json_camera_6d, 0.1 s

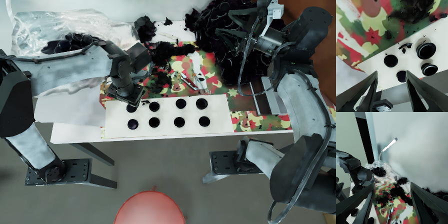R 154 -231 529, -85 -48 22, 53 -78 34, 73. L -138 -40 731, -1 40 92, 91 38 -16, 59. Camera 719, 0 -39 -92
{"right": {"position": [0.154, -0.231, 0.529], "rotation": [-0.003, -0.408, -0.913, 0.529, -0.775, 0.345], "gripper": 0.073}, "left": {"position": [-0.138, -0.040, 0.731], "rotation": [0.413, -0.833, 0.369, 0.911, 0.382, -0.157], "gripper": 0.059}}

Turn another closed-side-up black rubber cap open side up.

{"right": {"position": [0.154, -0.231, 0.529], "rotation": [-0.003, -0.408, -0.913, 0.529, -0.775, 0.345], "gripper": 0.075}, "left": {"position": [-0.141, -0.031, 0.751], "rotation": [0.411, -0.826, 0.385, 0.911, 0.380, -0.156], "gripper": 0.060}}
